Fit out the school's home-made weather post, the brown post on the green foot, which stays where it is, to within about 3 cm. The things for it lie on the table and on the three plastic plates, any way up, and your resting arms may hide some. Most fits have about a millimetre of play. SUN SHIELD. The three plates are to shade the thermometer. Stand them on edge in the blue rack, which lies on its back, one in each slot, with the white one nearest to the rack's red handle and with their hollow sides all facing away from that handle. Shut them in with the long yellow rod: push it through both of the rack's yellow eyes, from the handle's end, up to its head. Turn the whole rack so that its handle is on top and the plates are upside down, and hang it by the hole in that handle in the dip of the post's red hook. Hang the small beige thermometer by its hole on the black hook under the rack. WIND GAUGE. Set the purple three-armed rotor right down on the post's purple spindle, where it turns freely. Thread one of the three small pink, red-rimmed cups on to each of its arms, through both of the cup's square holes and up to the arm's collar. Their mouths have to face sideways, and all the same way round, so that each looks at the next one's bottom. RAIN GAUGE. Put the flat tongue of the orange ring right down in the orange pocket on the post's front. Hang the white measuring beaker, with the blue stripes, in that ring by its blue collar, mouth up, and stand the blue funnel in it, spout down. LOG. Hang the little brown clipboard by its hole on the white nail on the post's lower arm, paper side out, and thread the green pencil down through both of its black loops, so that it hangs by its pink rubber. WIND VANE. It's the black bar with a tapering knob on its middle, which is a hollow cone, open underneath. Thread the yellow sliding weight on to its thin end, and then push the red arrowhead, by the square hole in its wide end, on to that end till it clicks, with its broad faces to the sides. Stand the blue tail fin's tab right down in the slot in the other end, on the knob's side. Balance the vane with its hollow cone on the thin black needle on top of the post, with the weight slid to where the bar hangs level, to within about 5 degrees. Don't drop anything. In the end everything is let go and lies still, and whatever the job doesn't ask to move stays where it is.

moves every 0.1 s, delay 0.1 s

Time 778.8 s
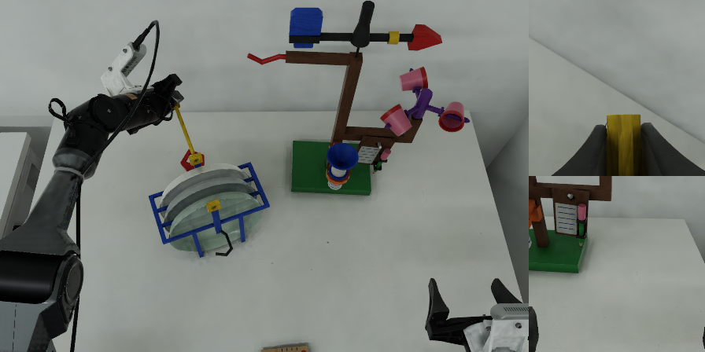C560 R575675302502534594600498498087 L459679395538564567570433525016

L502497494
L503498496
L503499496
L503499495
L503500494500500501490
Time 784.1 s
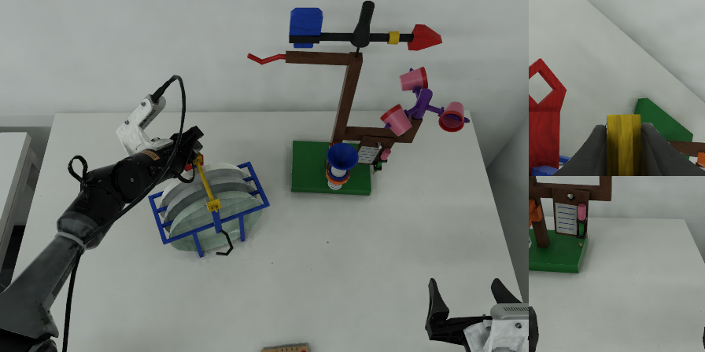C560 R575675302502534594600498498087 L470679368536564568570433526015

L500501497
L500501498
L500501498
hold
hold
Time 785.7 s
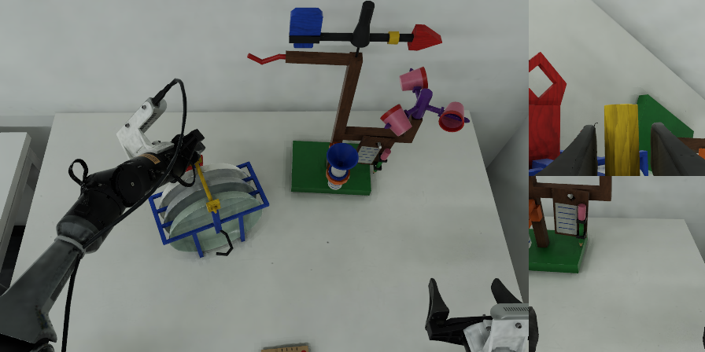C560 R575675302502534594600498498087 L469679366536564568570433526027

L491492487
L492492484
L493490484
L494489486500500501500
L495495491
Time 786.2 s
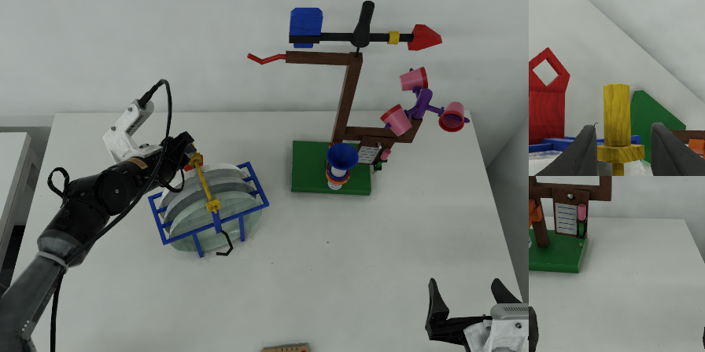C560 R575675302502534594600498498087 L467673361537563568569432526027

L496501495
L497505498
L498505499
L498505500
L498504500
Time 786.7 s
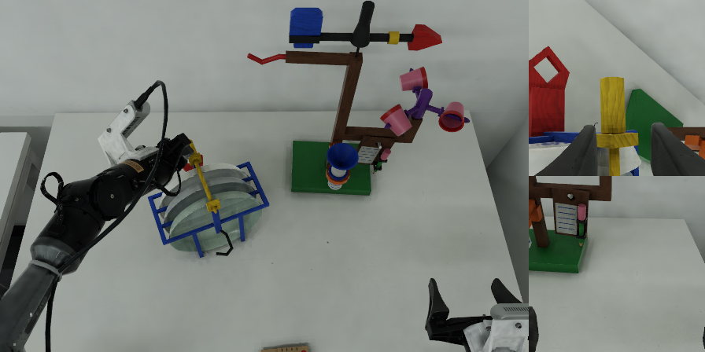C560 R575675302502534594600498498087 L466671359536563569569432525027

L498503500
L499503500
L500503501
L500502501
hold
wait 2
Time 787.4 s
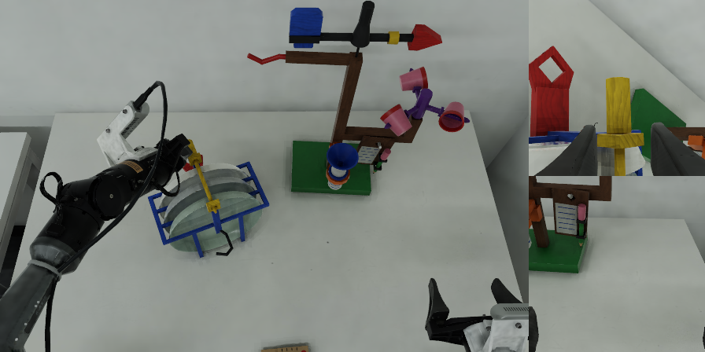C560 R575675302502534594600498498087 L465672359536563568570433526027

hold
hold
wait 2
R490501505496496504500 L496497494502501502500
R479502510492492508500 L491495488504501504500
R468497516491489511500 L486495480505502506507
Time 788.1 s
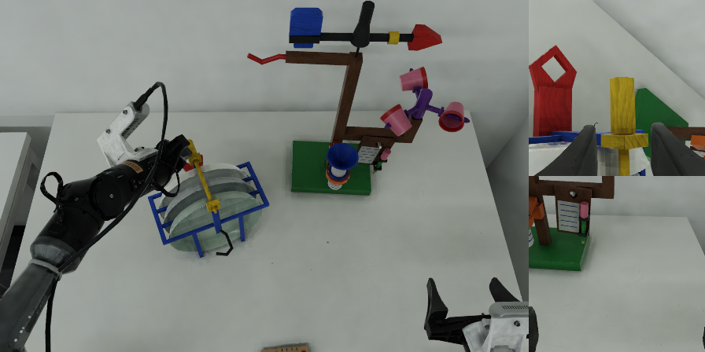C560 R573676303500537593600499501087 L465673359536564568570434526027

R462492518491488513500 L483494475506503508507
R469490515494491510500 L486495480506502507500
R468491515493492509493 L486496480506502508512
R466492516491492508493 L484498478506502509512
R466493516491492507500 L483499478506503509506
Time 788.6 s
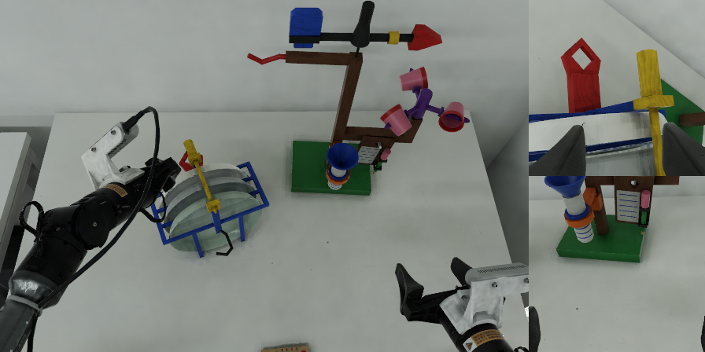C560 R560674309480547586598514515083 L459672349533563570577439520041

R464493516492493506491 L482500478506503509515
R463493516493493505492 L482501478507503510514
R461492517493493505495 L483502477507503510507
R474493512496495502500 L488501485505502507500
R473493511496496501492 L487502486505501508514
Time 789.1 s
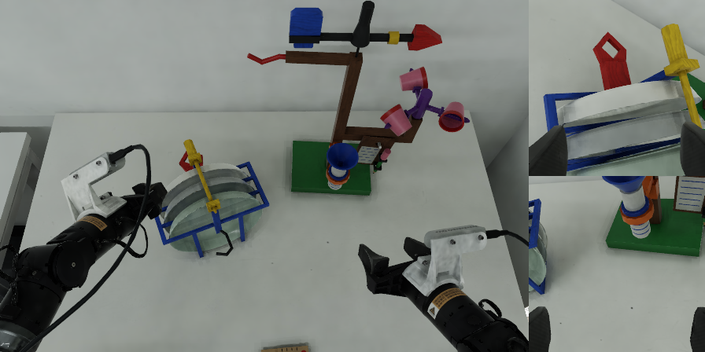C560 R545673317467555577594524523073 L452672339529562573584447512058

R468494511494497502492 L485503484506501509514
R465494513494497502495 L483504481506502511507
R465494513495497501491 L483504481507502511512
R466494513495498500492 L484504482507501511512
R466491513496498501500 L484505482507501511506
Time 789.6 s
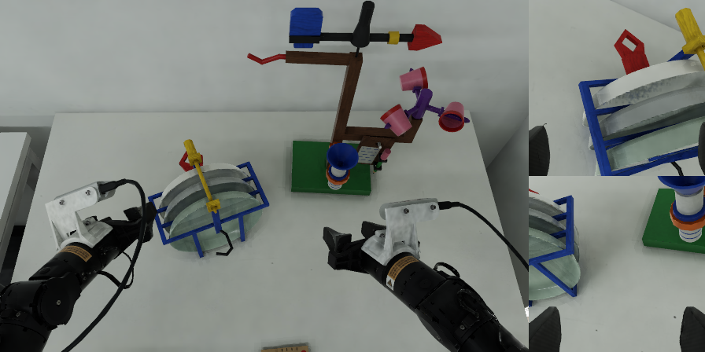C560 R530673324462561569592529525061 L446672331524559577590456505080

R466490514498499501492 L483505483507501512507
R466489513499500501492 L483505484507501511506
R467488514499500500495 L484505485506501511500
R468486514500501501500 L485505486506501511500
R469485514 L486505486506500511500
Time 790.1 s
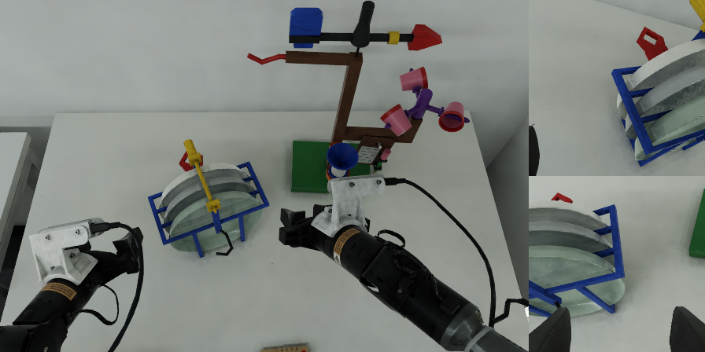C560 R512672332459564565591533526051 L440673322518554582595469500088

R470484513502502501500 L485507485506500512500
R471483513504503500500 L485508486505500512500
R471482513505503500500 L486508486505500511500
R472480514506503500500 L487509487504500511500
R473480515508502498500 L488509488503499510500
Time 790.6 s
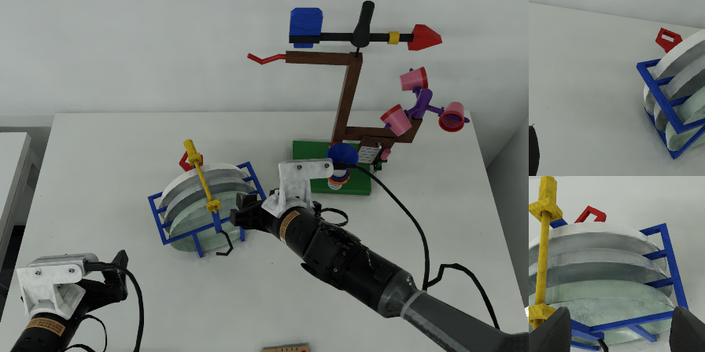C560 R494673339458563565591534525051 L434674314511547587598482497088

R474479515510502496500 L488509490503499510500
R479478514511502496500 L489506492504499509500
R484478513513501493500 L490507493503499508500
R489477511515500491500 L491506494503499507500
R494475511515500490500 L492506496502499506500
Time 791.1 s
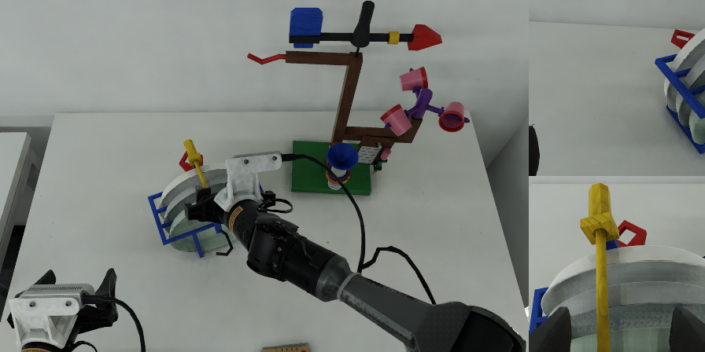C560 R477677345459560569591527530051 L430674308506540591600493497088

R504471508512501493500 L495506499500499505500
R508469507512502493500 L495504501501500505500
R510469507512502493500 L496503501501500506500
R509471507513502492500 L496502501502500506500
R510472506512502493500 L496502502502500506500
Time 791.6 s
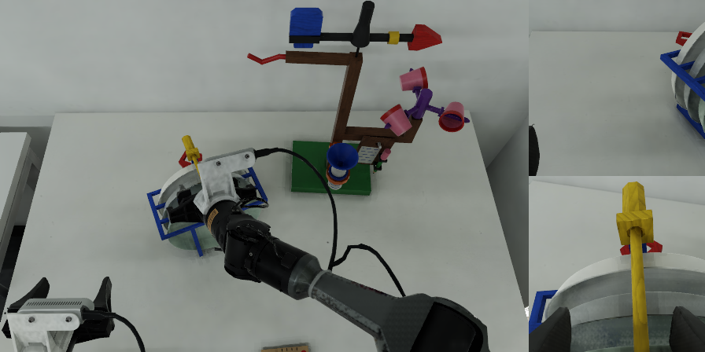C560 R471679348461557572592515537051 L428674305503536593600498497088

R513472504510503495500 L497502503501500505500
R515471505509504496500 L495504503500499504500
R516469506509504496500 L494504502500499504500
R516469506510505495500 L493506501499498505500
R517468506510505495500 L493506501499498504500
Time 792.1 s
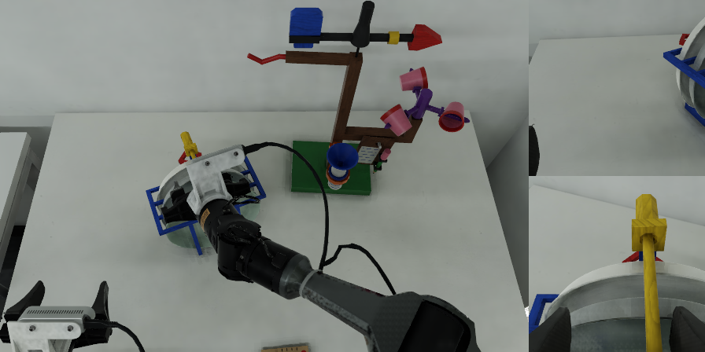C560 R469679350462554575591507541051 L427675304501533594600504497088

R518469504508505496500 L495506502498498502500
R518469502507505498500 L497505504
R519470501506505499500 L498504505
R519470501506505499500 L498504505
R519470501506505499500 L498503505
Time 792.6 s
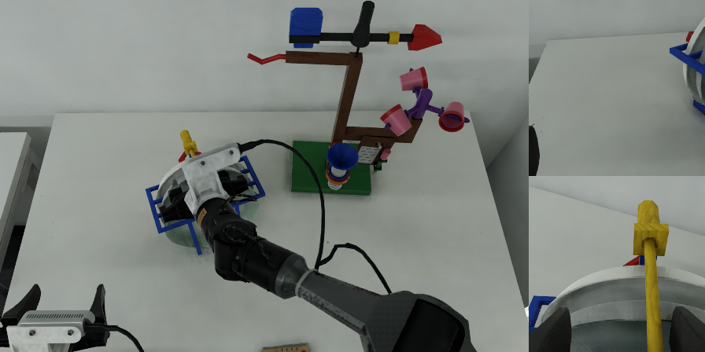C560 R469679351463553576591503541051 L426675303499533594600506499088

R519470501505505499500 L498503505
R519471501505505500500 L499503505
R516473502504505500500 L499501504
R513478503504504500500 L500500503
R508487502502502500500
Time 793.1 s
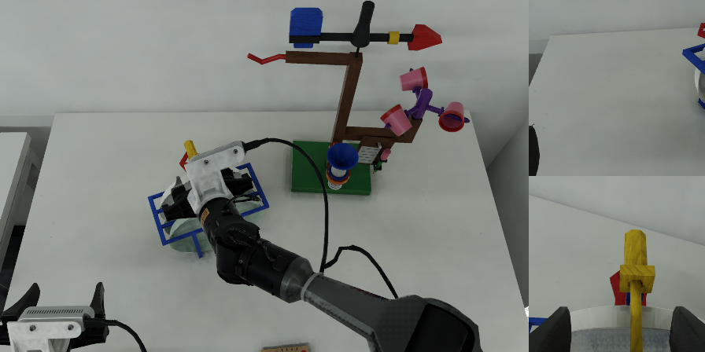C560 R471674351466551579592501539051 L425676304498535594600506500088

R503493502
R501497501
hold
hold
hold
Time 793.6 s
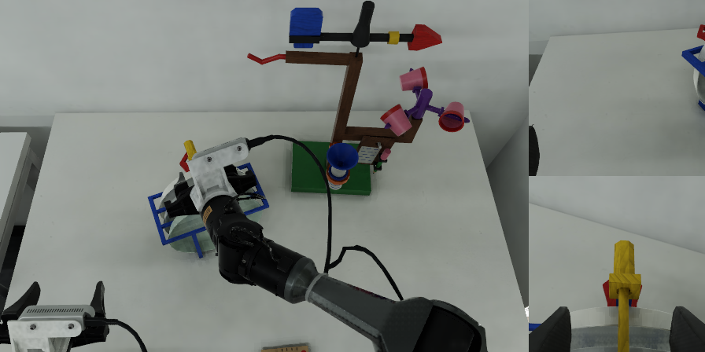C560 R473672351467550580592500538051 L425676305498535594600506500088

hold
hold
hold
hold
R498504510500501501493
R497508518499501501493
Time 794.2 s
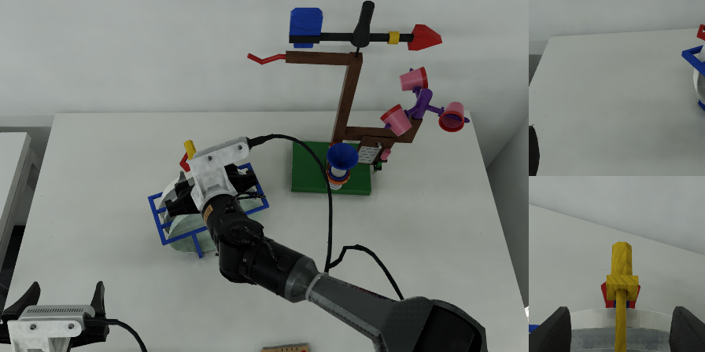C560 R473671351467550580593500538050 L425676305498535594600506500088

R497509517
R495514515499500500494
R492514512499499500494
R490512511
R492510508
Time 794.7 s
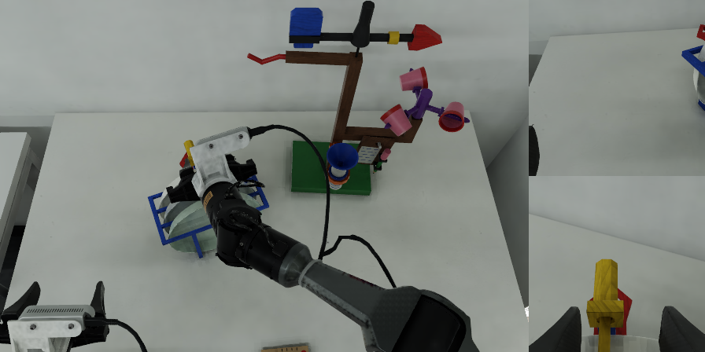C560 R473673358469550581594501535040 L425676305498535594600506500088

R493508506
R492508505
R491507506
R491508506
R492507505
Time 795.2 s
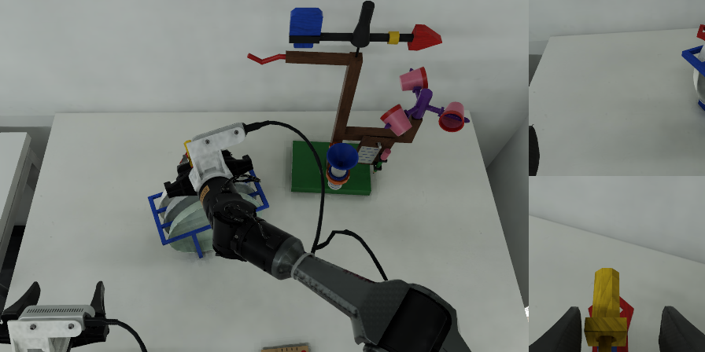C560 R471676362469550581593500535040 L425676305498535594600506500088

R494506502
R495504499
R495503498
R496502498
R496502498
R496502498
R495503498
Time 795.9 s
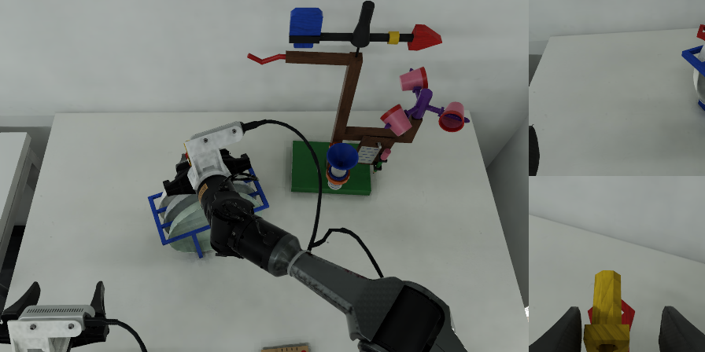C560 R471677363469550581593500536040 L425676305498535594600506500088

R496503498
R498503498
R499503498
R499502499
hold
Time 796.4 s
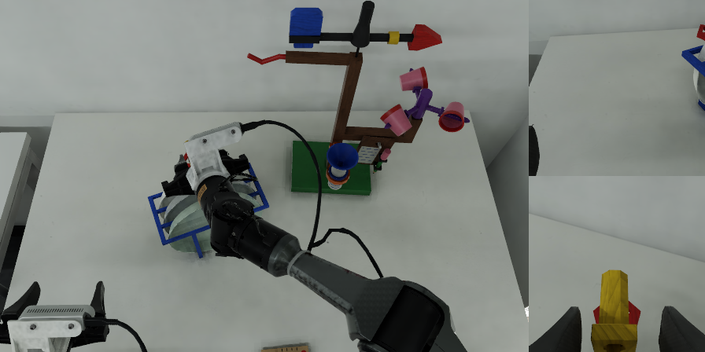C560 R470677362468550580593501537040 L425676305498535594600506500088

hold
hold
hold
R499500499501500499471
R499501499501500499471
R500501499500501499483
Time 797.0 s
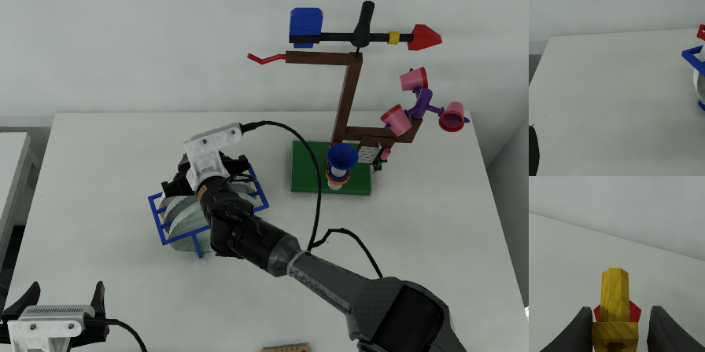C560 R469677362468550580593501537025 L425676305498535594600506500088

R501501500500501499490
R502500501500501500490
R502500501500501500490
R502500501
R502501501
R502500501
R502500501
R502500501
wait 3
R504486500500501500490 L509493504502503493500
R507472499501502501490 L519486507503506486500
R507464496500500501490 L525481509504507480496
R506457493500496502490 L528477509504507476500
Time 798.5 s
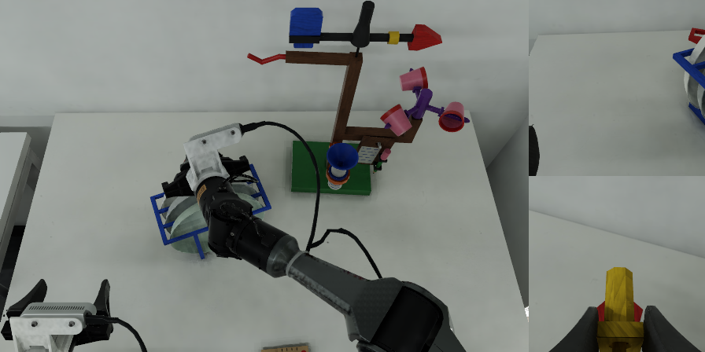C560 R471677362470552580594500535022 L428675306504535594600500496087

R505453487499491503490 L528477509503507474487
R505450483499488505490 L529478508502507474489
R508448478498486505490 L528478507501506474484
R510450474497484505490 L528477507501506474489
R511451471497483506490 L528477506500506474484
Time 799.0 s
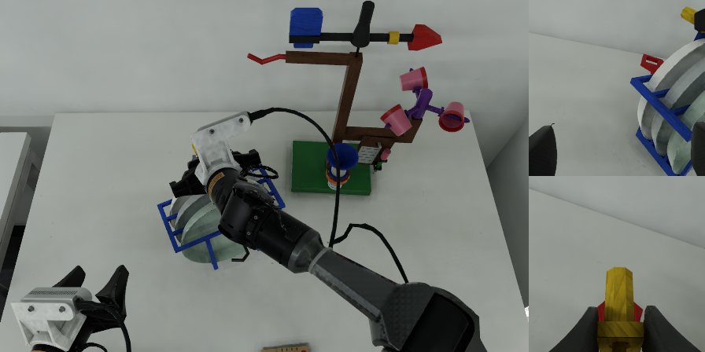C560 R475669356465560572590501543022 L440670309523531592594468487067

R510451470498482508490 L528476506500506473489
R508450469500481510490 L527476506499505473484
R506450470501480512490 L527475506498505473489
R505450470503480513490 L526475505497505474484
R505450471504481514490 L526475504497505474489
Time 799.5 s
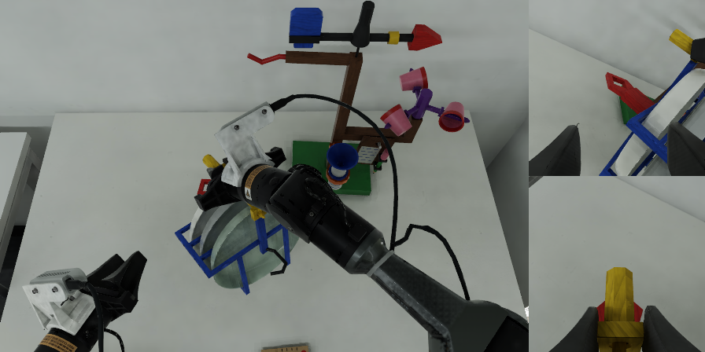C560 R483658343450566556578506562022 L452664311539525588576438483041

R504450472505482515490 L525476504496504474494
R504450473505483516490 L525476504495504474500
R503451474506484518490 L524477504494504474500
R502453475507485518490 L524477503494504474500
R497461486506491517490 L515481501497503482500
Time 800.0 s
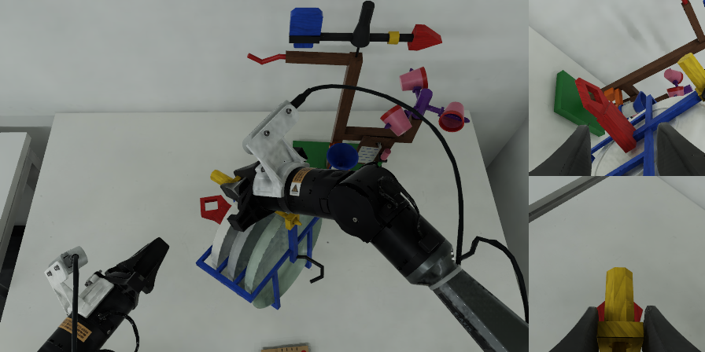C560 R489646330433562541559510580022 L463658313552518584551415487033

R497463489506492517490 L515482502496503483500
R497465490505493517490 L515482502496503483500
R497468492504494516490 L514483501496503484500
R495468493504496516490 L513484501497503486500
R495469495503497515490 L512485501498503489500
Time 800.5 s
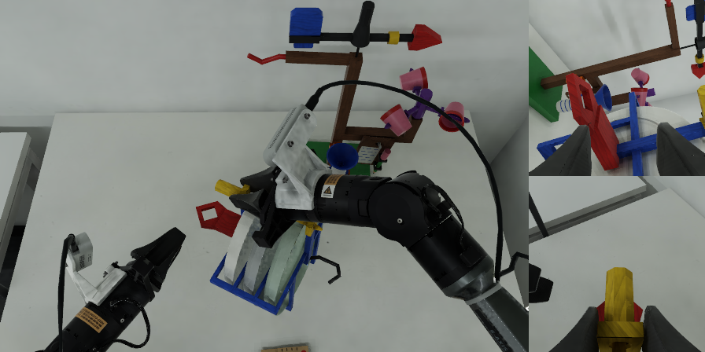C560 R491639323423554535545508589022 L470655314557514581530405496033

R494471497502498515490 L512486501498503490500
R494473498501498515490 L510486500499503491500
R493475500500500514490 L506486499501502493500
R492476503500500514490 L505486498502502495500
R492475505500501514490 L505487499502502495500
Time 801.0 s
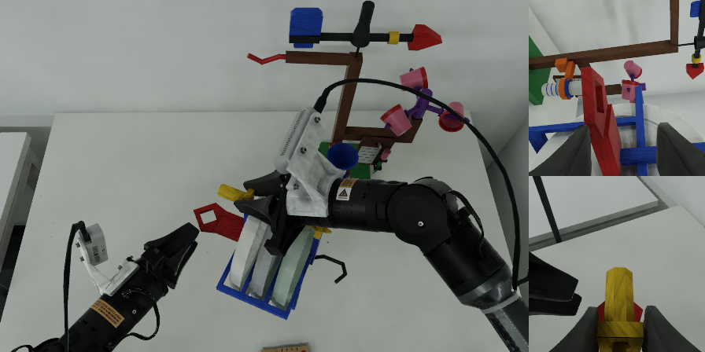C560 R493636319419549532540505592022 L475655316560515579521402503033

R492475506501501515490 L507488499501502495500
R492475506501501515490 L506488498501502495500
R492476506500501514490 L503486498503501496500
R491477507499502513490 L501485498504501497500
R491478507498503513490 L499485498504500498500
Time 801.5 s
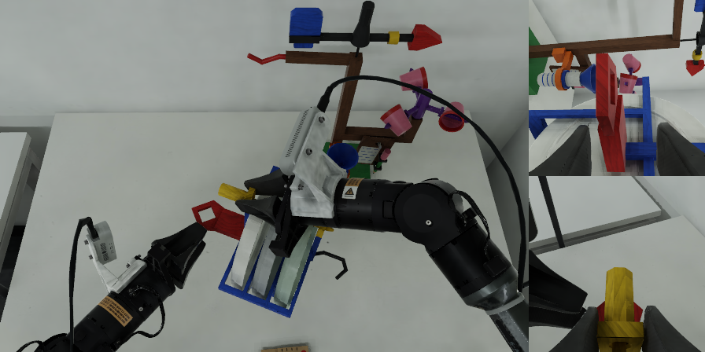C560 R493634319417547531537503593022 L478656316562515577517402506033

R491478507497503513490 L499486498504500498500
R491479507497503513490 L498486498504500499500
R491479507497503513490 L498487498504500499500
R491480506498503512490 L498488498503500498500
R493483505498502510490 L498491498
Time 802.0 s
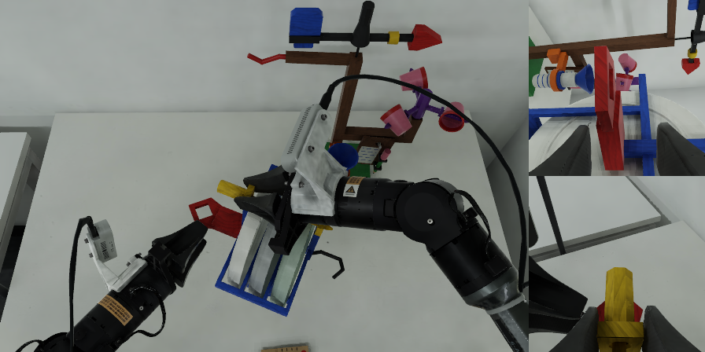C560 R492632320416543532538505592022 L478654316562514577518402503033

R494489503498501507490 L498494498
R496494501498500504490 L499497499
R497498500
hold
hold
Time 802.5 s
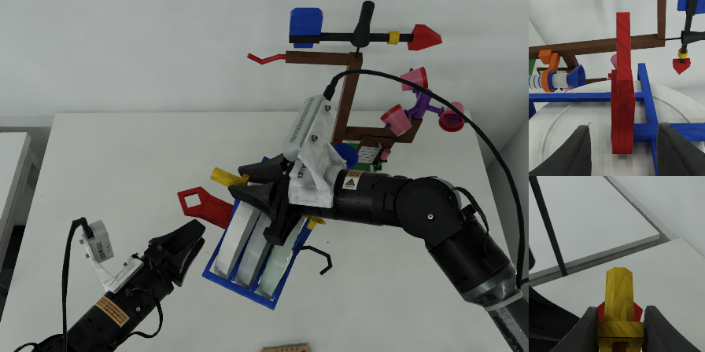C560 R491629321414538533539508592022 L477652315562512578516401502033

hold
hold
L502501507501500501500
L503501513502499502500
L508502517502500502500
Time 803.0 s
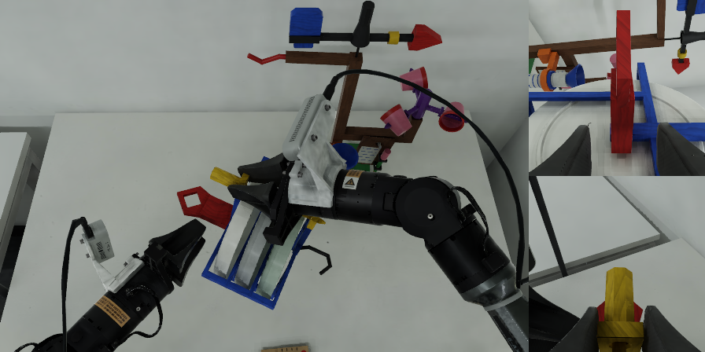C560 R491629321414538533539508592022 L478652316562511578515401502033

L511502517502501503500
L509502512
L508501510
L508502510
L508501510
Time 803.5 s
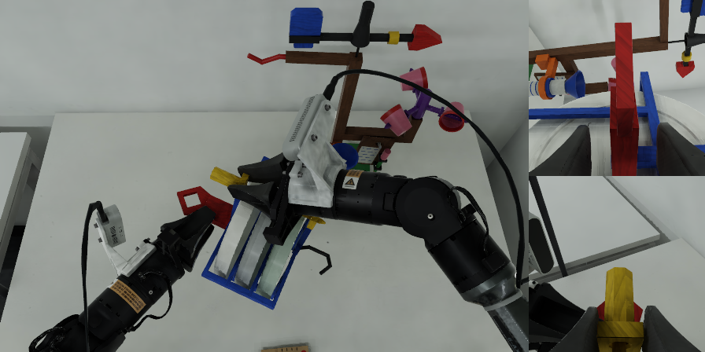C560 R491629321414538533539508592022 L481653321562512577517402501033

L506501508
L504500507
L504500507500500499500
L505500508
L505500507
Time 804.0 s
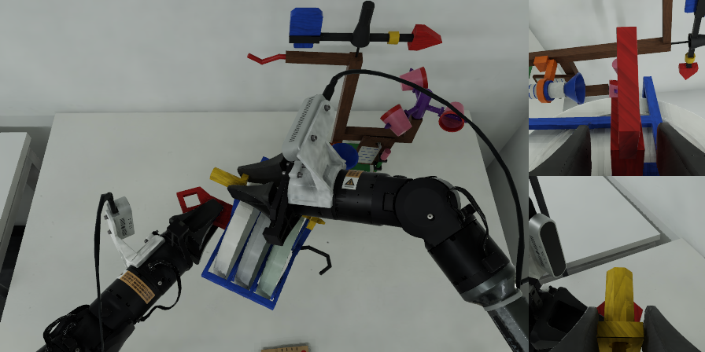C560 R491629321414538533539508592022 L483653324562512577517402502033

L504500504
L502499501
hold
hold
hold
